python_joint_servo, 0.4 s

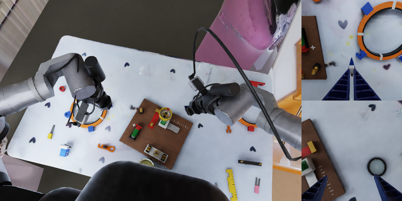R joints -87 -57 98 -90 -86 30 -82, 478 -119 136, 34 38 -86, 75 -66 0, 80. L joints -51 65 -48 -106 72 84 -126, 368 245 155, 0 0 -100, 25 97 0, 8. Camera 140 -12 915, 36 8 -93, 23 -97 0
right.servo_j([-1.516, -0.997, 1.717, -1.576, -1.505, 0.532, -1.426])
right.gripper.move(0.080)
left.servo_j([-0.889, 1.133, -0.836, -1.849, 1.256, 1.466, -2.194])
left.gripper.move(0.008)

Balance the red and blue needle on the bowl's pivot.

right.servo_j([-1.474, -0.977, 1.711, -1.522, -1.473, 0.516, -1.378])
left.servo_j([-0.991, 1.019, -0.858, -1.847, 1.242, 1.555, -2.305])
left.gripper.move(0.000)
